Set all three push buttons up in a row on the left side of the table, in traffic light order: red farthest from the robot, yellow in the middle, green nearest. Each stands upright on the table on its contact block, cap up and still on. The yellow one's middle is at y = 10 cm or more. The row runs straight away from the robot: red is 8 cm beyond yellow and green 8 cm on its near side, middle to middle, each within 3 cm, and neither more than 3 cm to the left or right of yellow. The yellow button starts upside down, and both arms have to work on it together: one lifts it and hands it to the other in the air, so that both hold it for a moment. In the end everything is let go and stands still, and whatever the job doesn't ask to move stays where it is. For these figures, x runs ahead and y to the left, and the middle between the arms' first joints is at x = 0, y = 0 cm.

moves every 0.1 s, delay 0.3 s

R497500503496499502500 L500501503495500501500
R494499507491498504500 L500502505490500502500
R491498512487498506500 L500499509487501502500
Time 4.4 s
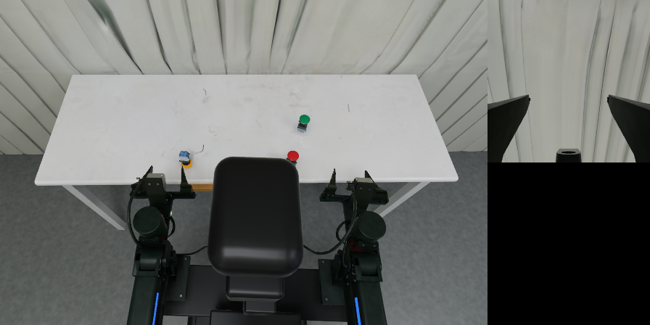C561 R576680344508503600400502507084 L449682348502502600400502502084

R490499516485499508500 L501496513486501503500
R488503521483499507500 L501500517484501503500
R486505524483500506500 L501501519484501503500
R484510527483500505500 L501505521484502503500
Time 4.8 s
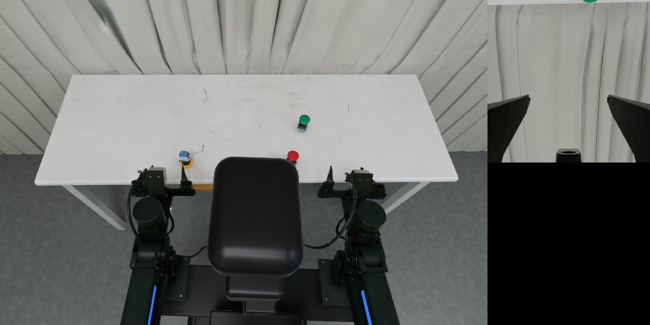C561 R573680347504516599400499504084 L449685351501518598400502501084

R483513529483501504500 L501507522485502503500
R489509520489501503500 L500503516491501502500
R488511518490501502500 L501503516492502502500
R485516522489501501500 L500506519490502502500
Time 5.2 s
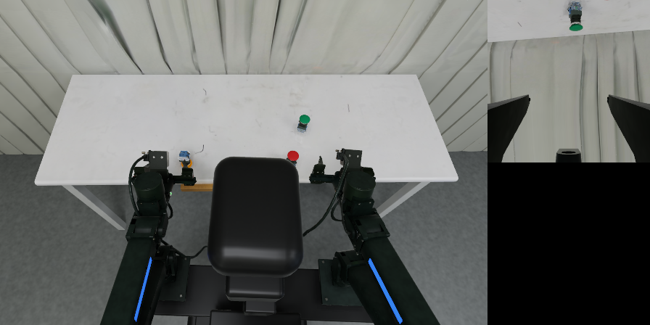C561 R567684357500539592400493503084 L449689357502541591400500502084

R484517522489501501500 L501507519490502502500
R484519521490502500500 L501511519490502501500
R483521521490502500500 L500514521490502501500
R484522519490501499500 L500514520490502501500
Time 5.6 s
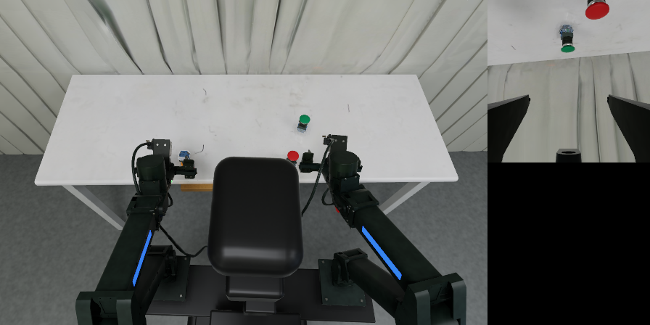C561 R561689364499554584400492504084 L448693363502554584400499503084

R484523517491501499500 L500516520490502502500
R484525516491502498500 L501518521490502501500
R485525514492502498500 L500519519490502501500
R492515510495502499500 L500510513494502501500
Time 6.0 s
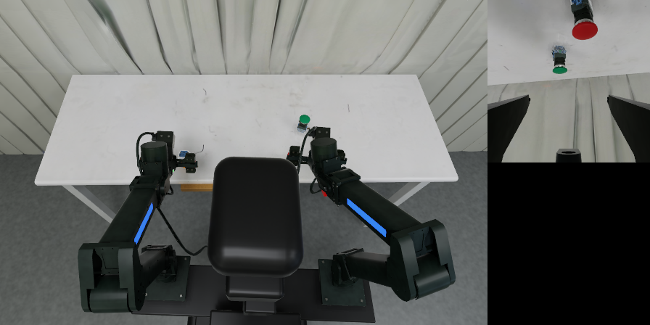C561 R554698372500565576400494505084 L448701369503567574400499505084

R494513507496501499500 L501509511496502501500
R493513506496501498500 L501510511496501500500
R493515505496501498500 L501510511496501500500
R495512504497502498500 L501506510497501500500
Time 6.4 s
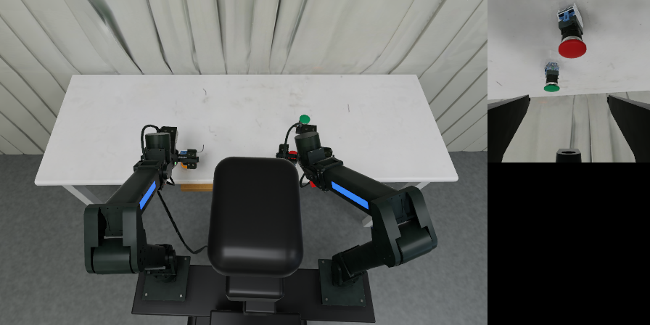C561 R549706376502572570400496506084 L448709374503576565400499506084

R497510504 L501505509498501500500
R497508504498501499500 L500504508498502500500
R498507504 L500504508
R497507504498501499500 L501503508499501500500
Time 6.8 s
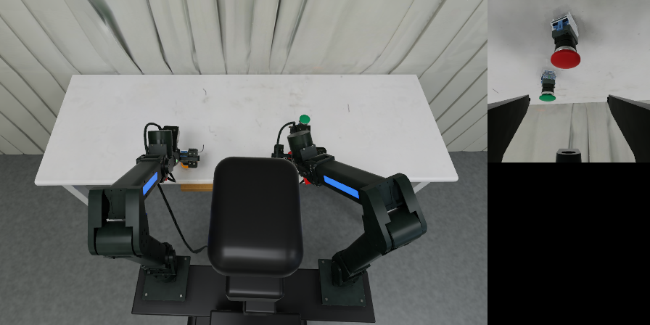C561 R546710377503575567400498506084 L448713376503580561400500506084

R496508503 L501503508498501501500
R497506503 L501501508
R500504502 L501500506
R501502502 L501499505
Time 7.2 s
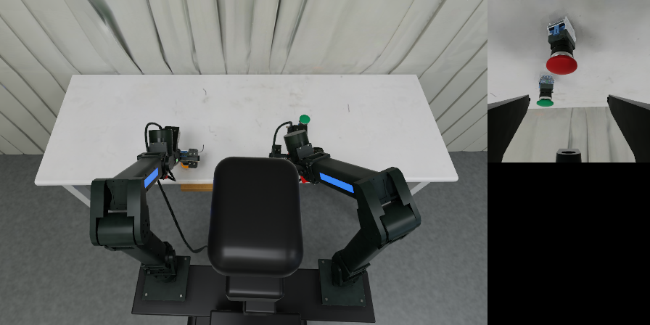C561 R545713378503576565400499506084 L448716377504581558400500507084

R501501502 L501497505
R501501502 L501497505
R501501502 L501497505
R501501502 L501496505
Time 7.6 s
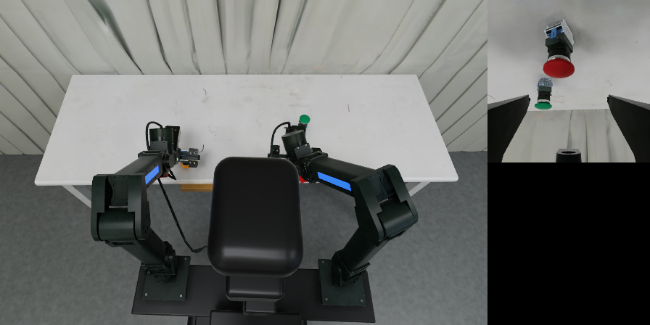C561 R544714378504577564400499506084 L448717378504582557400500507084

L501497504
L501499502
hold
hold
hold
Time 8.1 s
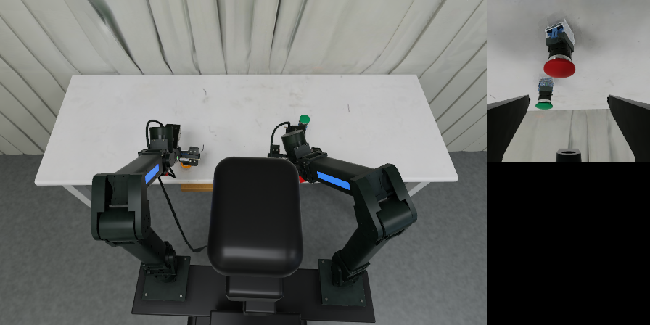C561 R544714379505576564400500507084 L448716379504582557400500508084

R506505506 L503505507
R511509513 L506509514
R511519514499500500500 L507517516
R507526513 L506523516
R503532506 L503529510
R500530503 L500527506
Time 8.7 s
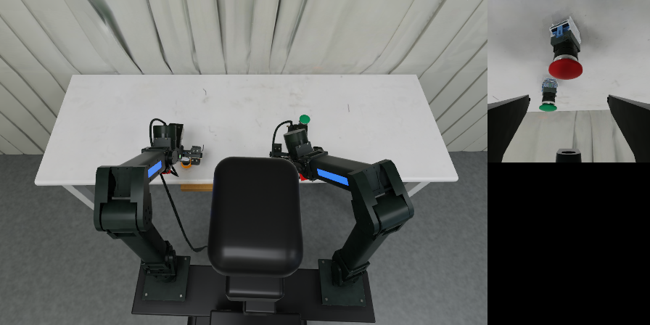C561 R547717382506576564400500509084 L450719382505582556400500509084

R499522500 L499518502
R498510500500498500460 L499508501501498499460
R499502499500499500460 L499501501501498499460
R499501498499499500460 L499501500500499500460
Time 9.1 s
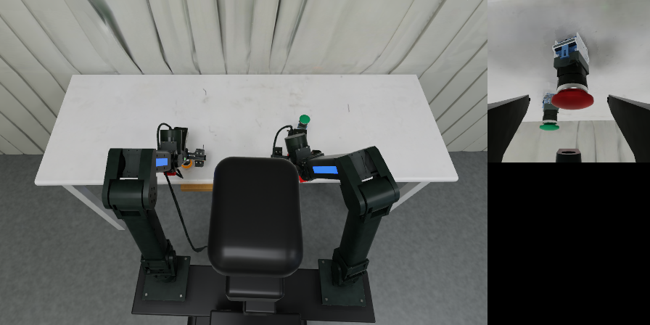C561 R548728384506577564400500509084 L451730385505582556400499509084

R500502498499499500460 L499501499500499500460
R500502498499499500460 L499501499500499500460
R500502498499499500461 L499501499500499500460
R500502498499499500461 L499501499500499500460
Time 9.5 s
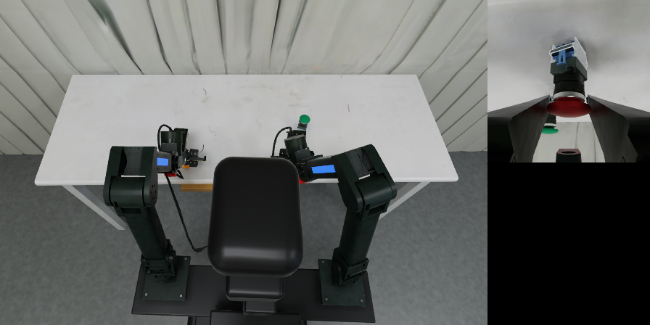C561 R548729384506576564400500509039 L451730385505582557400500509043

R499493498 L499493499
R499485498 L499484499
R500475500 L500474500
R500469502 L500469502
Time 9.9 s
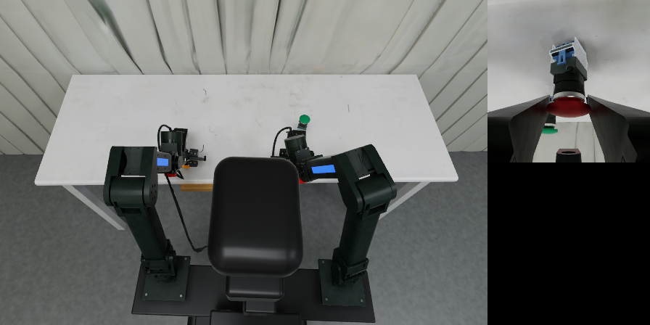C561 R548729384506577564400500508039 L451730385504582557400500508043

R500479502 L500480501
R500492501 L500492500
L501498500
L501497502
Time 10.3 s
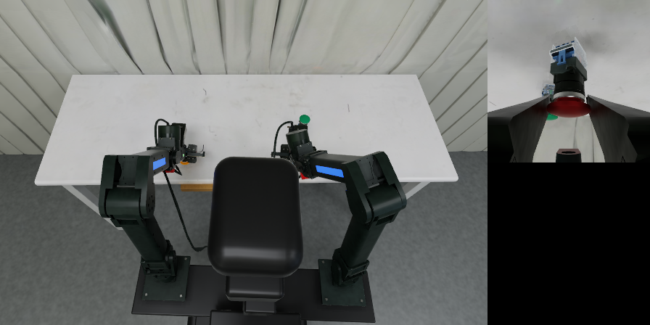C561 R548720384505577564400500508039 L451722385504582557400500508043

R500498501 L501496502
R500498501 L500497502
R500498501 L500498502
hold
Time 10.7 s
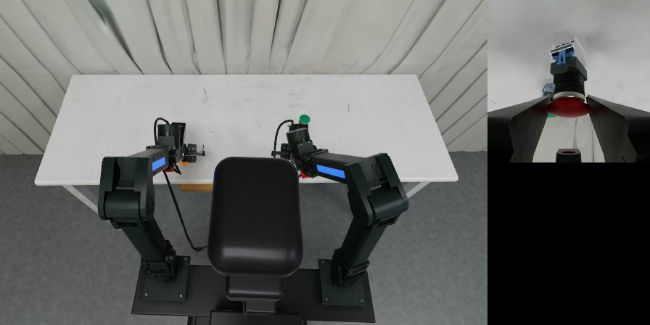C561 R548720384505577563400501508039 L451722384504582557400500508043

hold
hold
hold
hold
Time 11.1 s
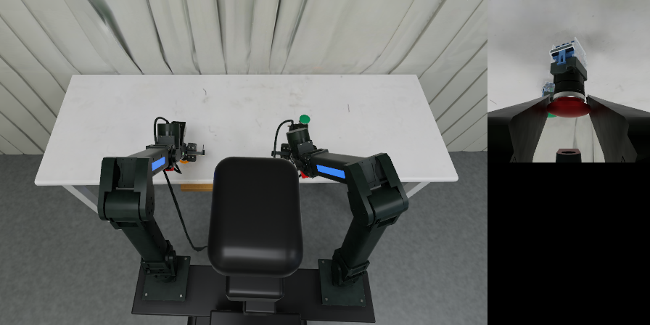C561 R548720384505577563400501508039 L451721385504582557400500508043

hold
R487500508500497500490 L501495501499500494490
R475500515500493500490 L502490502498499489490
R466502518500490500490 L503488503497499485490
R466503517499490500490 L504488502497499484490
R469503516499491500490 L504489501497499485490
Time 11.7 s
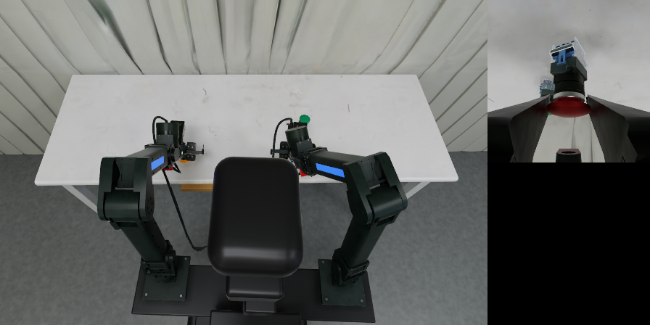C561 R546719386504577564400500506039 L450720385506582557400503507043

R469503516499491499490 L505490501497500485490
R468504516499490499490 L505489502497500484490
R469504515499490500490 L505490502497500485490
R469504515499490500490 L505490502496500485490
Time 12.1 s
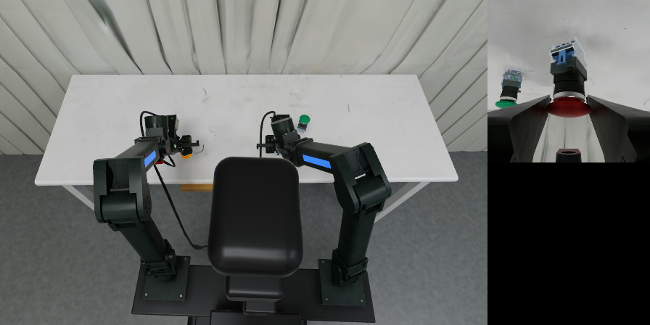C561 R533719393496576564400500494039 L451715387520581555402521504043

R468504516499490499490 L506490502496500484490
R468504515499491499490 L505490502496499484490
R468504515498491499490 L506490503497499484490
R468505516498490500490 L506489504497500484490
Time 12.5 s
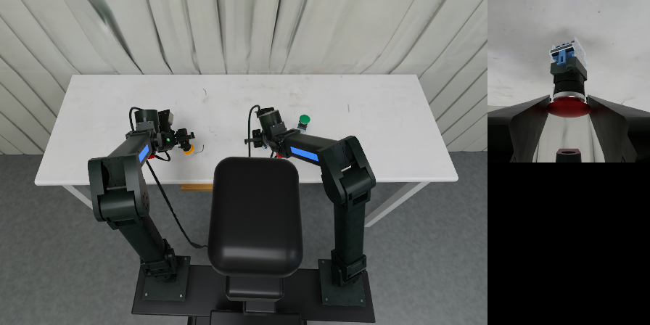C561 R521719400488576564402500481039 L451711389534577554408539502043

R469505514498490500490 L506490504497500485490
R469506514498490499490 L506490504497500484490
R467506515499490499490 L506490504497500483490
R469506514499490499490 L505490504497500484490
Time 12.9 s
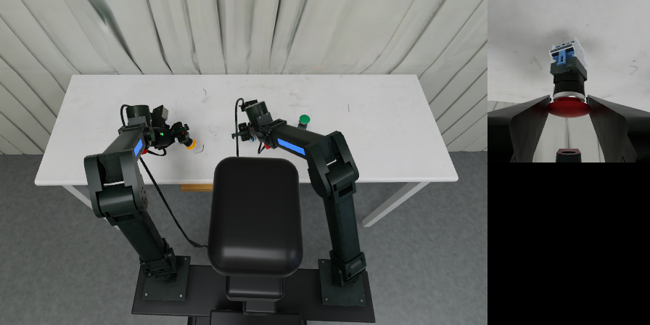C561 R509719407481576562405500470039 L452707391547571553417555499043

R469509514498490499490 L506489505497500484490
R470511514498491499490 L506490506497500485490
R473512511498491499490 L506491505497500486490
R482511505498493499490 L505494503498500489490
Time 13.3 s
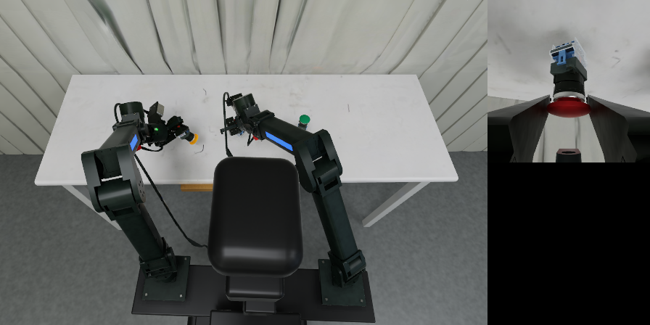C561 R497719414474576559409501459039 L453703394558563552429570496043

R489515502498496500490 L504494502498500490490
R492519502499497500490 L503494503499500491490
R493521502 L503494503499500492490
R493517502 L503495503499500493490
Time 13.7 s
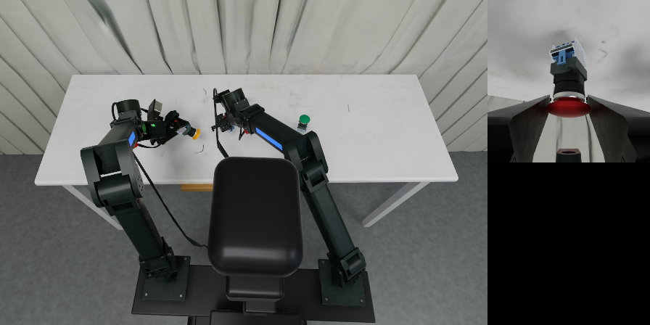C561 R488721418469577556413501451039 L455700396566555551439579493043

R493512502500498501490 L503496502500501494490
R493510502 L502497502500501495490
R494511501 L502497501500501495490
R495512501499498500490 L502496501500501495490
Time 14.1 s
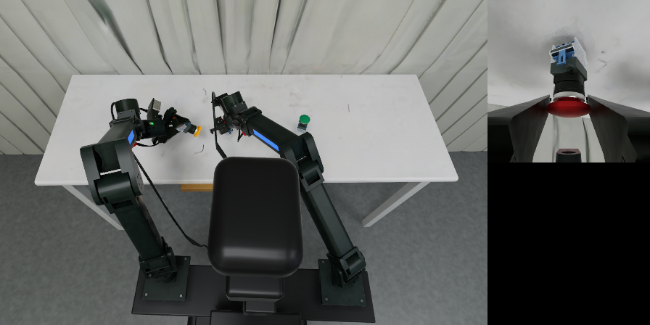C561 R486726419469577555414501449039 L455699397570550551446584491043

R495512501 L503496501500501495490
R496510500 L502497501500501496490
R498508498499499500528 L502498500
R498506498499499500528
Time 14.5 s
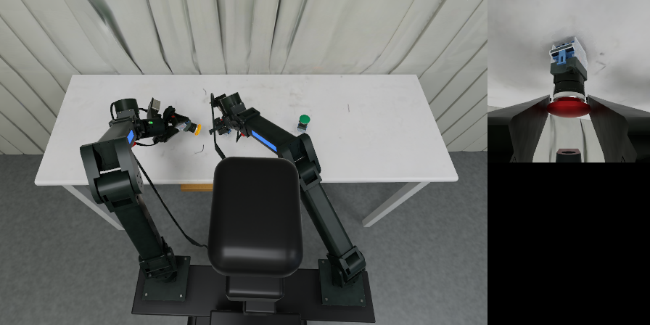C561 R485728420467577555415501448039 L456698398572547551450586490043

R498507498499499500524
R498506498499499500506
R498507497
R499506498
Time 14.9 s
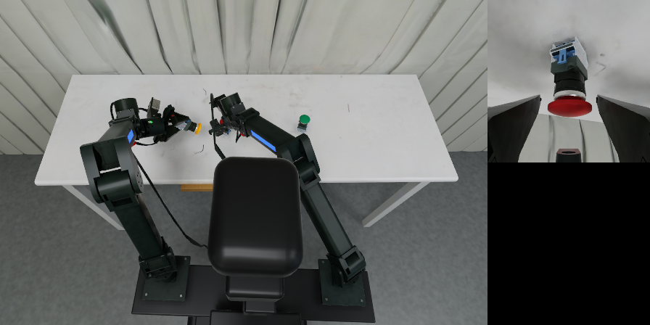C561 R484729421467577555415501448063 L456697398573546551452587490043

R500504499
R501503499
R501502499
hold
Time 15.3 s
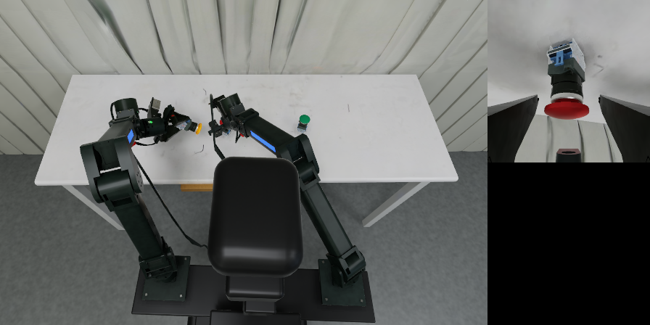C561 R484730420467577554415501447066 L456697398574545550452588491043

hold
hold
hold
R501486499500501502517
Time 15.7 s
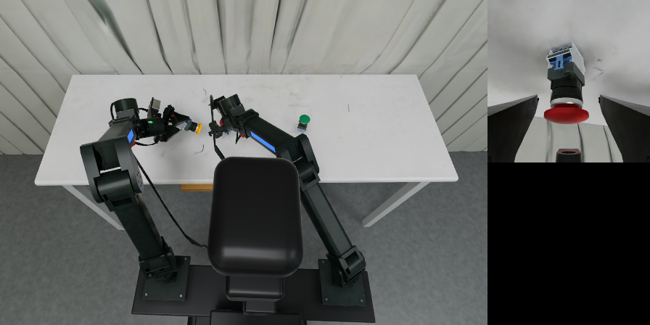C561 R484731420467578554415501447066 L456697398574545550453588491043

R502472498500501503517
R505465495498503510510
R509467492497505516500
R513475489495506520500
R513476489496506521500
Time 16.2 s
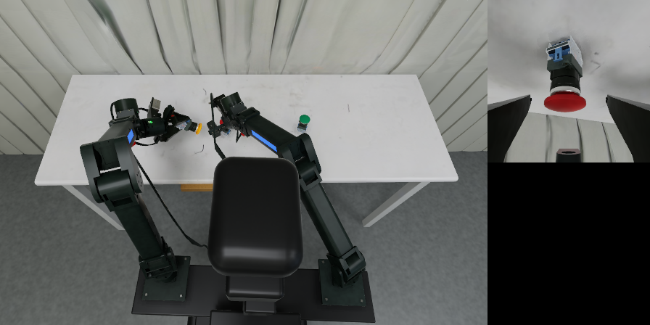C561 R484723418464576553415497447082 L456697398574545550452588491043

R511475488497506522500 L507501500497499496490
R512475487497506522500 L515501500495499492490
R513476487497506522500 L524500500492499487490
R513476487497506522500 L528499500490498484490
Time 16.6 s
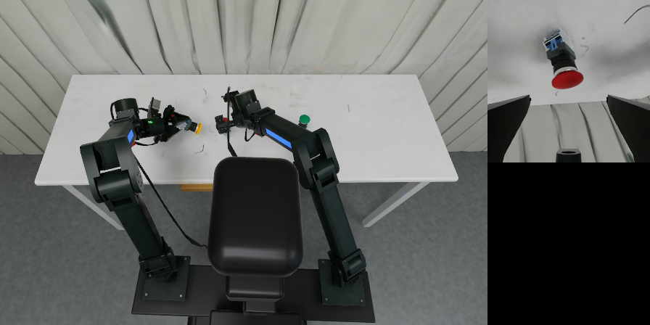C561 R489717414452571551415476454083 L456697398574545550453588491043

R513476487497506522500 L529499500490498483490
R513476487497506522500 L528499501490498483490
R515476487497506521500 L528498501490498483490
R515476486496506521500 L528498502489497484490
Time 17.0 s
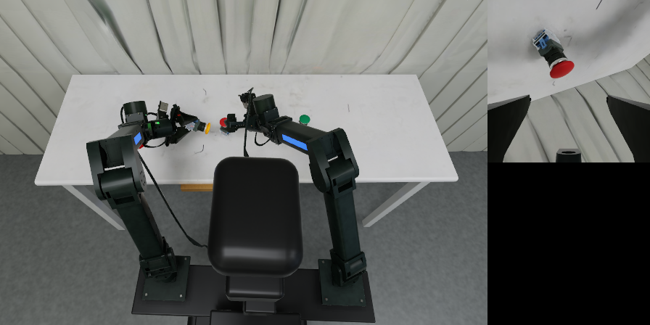C561 R495711408439560552421451463083 L465698398579537548467593482043

R515475486496506522500 L528497502489497484490
R514475486497506522500 L528497502490497483490
R515476486497506521500 L528497502490498483490
R515475486497505521500 L528496502490498483490
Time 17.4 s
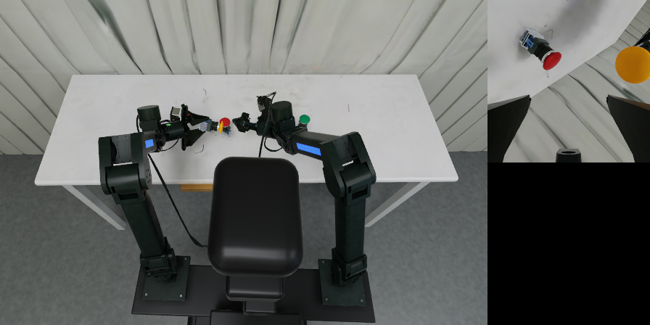C561 R502704402429546554434430472083 L475698398585526546487595471043

R509481493499503514500 L517496502493498489490
R508483494499503513500 L514497502494497490490
R509485491498504513500 L513498504494496490490
R510484490498503513500 L516499503493497490490
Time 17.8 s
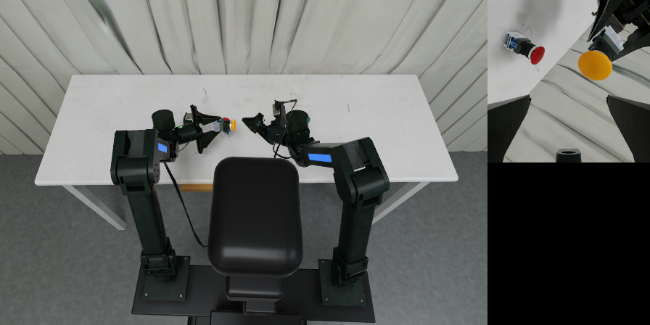C561 R508698397424531557451415481083 L486698398588514544506592460043

R507486496500502509500 L510497503496498493490
R503490499501501504500 L507498503496497494490
R500494500 L507499503496497495490
R500496500 L509499502496497495490
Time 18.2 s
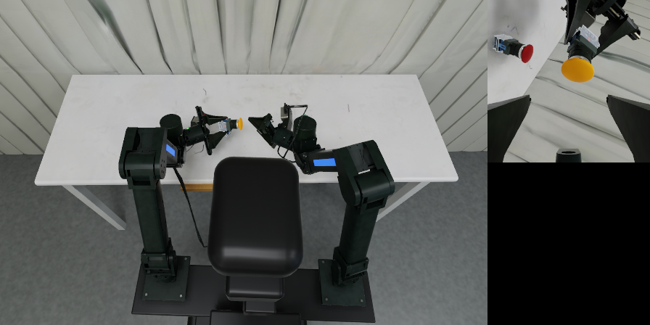C561 R511694394423522559463408485083 L491698398589507545516588454043

R501497500 L508499502496497495490
R501497500 L507500503496497495490
R500498500 L507500503496498495490
L506499503497498495490
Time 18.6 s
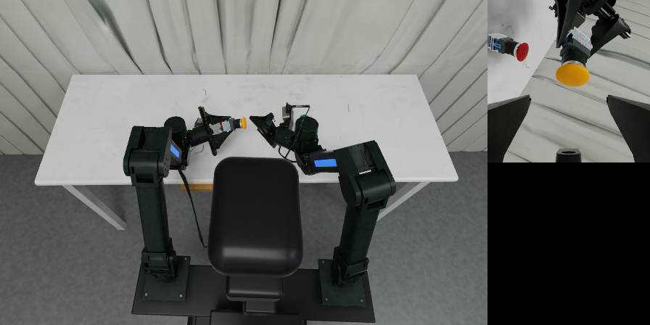C561 R511693393422520560465407485083 L494698398589503545522585451043

L503498503499498497490
L501498503499497498490
L500498504
L500499503
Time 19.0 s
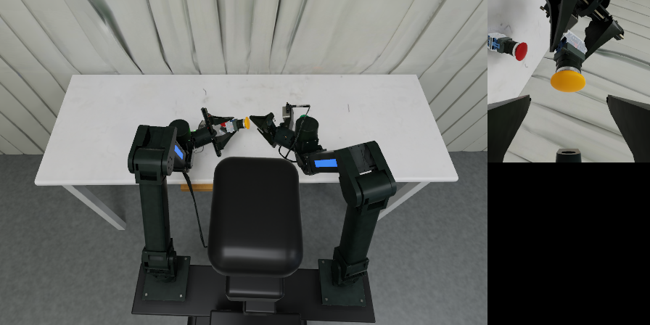C561 R511693393422520560465407485083 L497698398589500545526582448043

L500499503
L499499503
L500500502
hold
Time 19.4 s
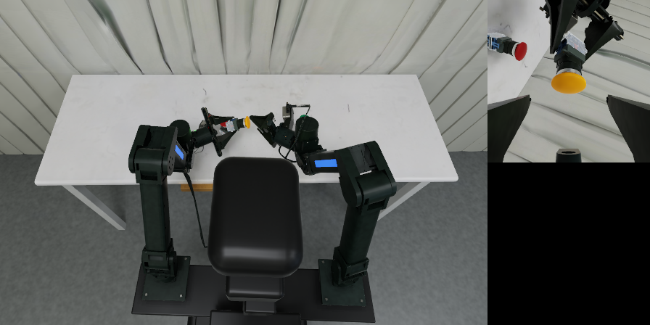C561 R511693393422519560465407485083 L497698398589499546527581448043

hold
hold
hold
R493502504
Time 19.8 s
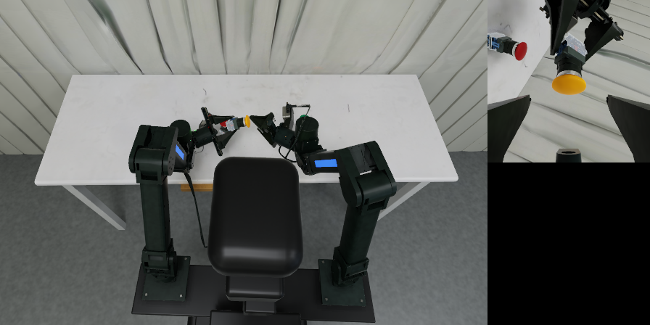C561 R511693393422519560465407485083 L497698399588499547528581449043

R488505508500499501500
R488505508
R490504507
R491502507
R491502507499499501500
